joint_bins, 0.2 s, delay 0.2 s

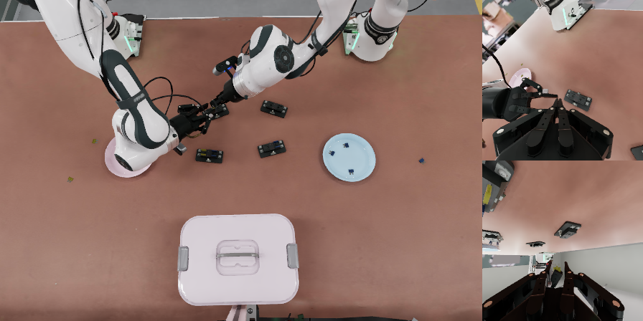R joints 23 36 2 -110 58 97 32, 338 -113 109, -69 61 -38, -67 -74 2, 30. L joints -30 31 -33 -117 -46 167 125, 324 -92 127, -11 -60 -79, -70 61 -37, 3. Camera 869 28 1034, -35 -3 -94, -1 100 -2

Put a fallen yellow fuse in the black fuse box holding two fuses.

127 131 129 135 127 130 106 83 130 121 133 120 124 128 114 0
